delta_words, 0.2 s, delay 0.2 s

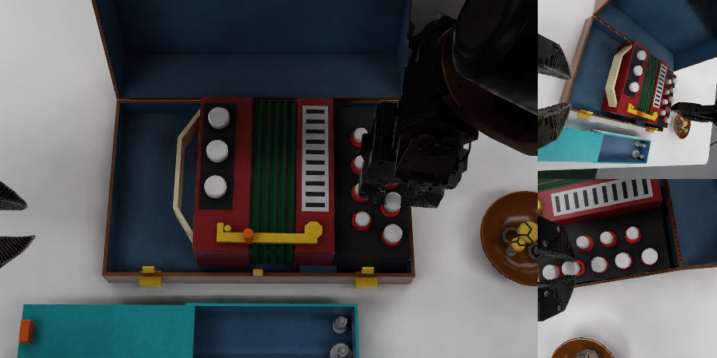R 120 778 275, 0 100 1, 99 0 -16, 18. L -241 707 228, 70 68 21, 29 0 -96, 29. Camera 861, -1 93 36, 100 1 0

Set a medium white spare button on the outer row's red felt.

R right 2 down 3 away 2 tipaway 0 close 13 L right 0 open 1
